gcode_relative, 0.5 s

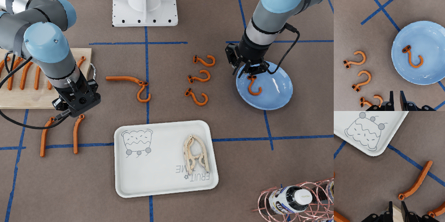R 492 -206 67, 0 0 -100, 55 -84 0, 21. L 421 281 127, 0 0 -100, 62 78 0, 17. Camera 857 -12 814, -41 8 -91, 7 100 6

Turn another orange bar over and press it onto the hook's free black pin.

T1 G91 G1 X64.6 Y-75.9 Z-27.1 A0.0 B0.0 C-19.3 S21.5
T2 G91 G1 X0.0 Y0.0 Z0.0 A0.0 B0.0 C0.0 S16.0
